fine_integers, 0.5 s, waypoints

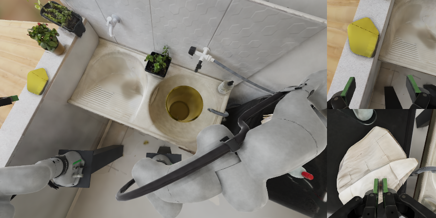R 293 -937 268, -24 2 -97, 15 99 -2, 11. L 351 359 395, 48 0 -88, -1 -100 -1, 91. Camera 232 -336 929, 16 3 -99, 4 -100 -2
29295,-93722,26828,-2250,-28905,15,1056,35147,35878,39530,-30363,211,-7737,9080

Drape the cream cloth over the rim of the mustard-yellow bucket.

30139,-94320,29786,-1179,-27899,-327,5,35148,35876,39534,-30363,210,-7738,9080
